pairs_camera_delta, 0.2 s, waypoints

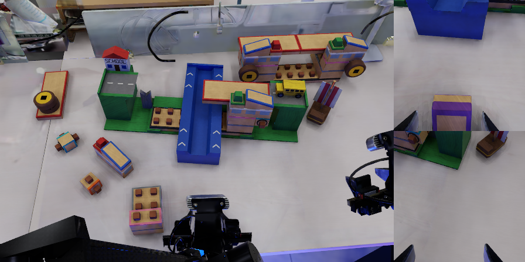R 299 80 593, -21 -16 96, 96 -22 17, 53. L 17 174 710, -4 -45 89, 100 -2 4, 53. Camera 710, 1 -56 -83

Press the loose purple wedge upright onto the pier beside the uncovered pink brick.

R: grip=+1 | L: position x=+3 y=-2 z=+11 rotation rx=-0.9 ry=+0.2 rz=+1.1 grip=+1
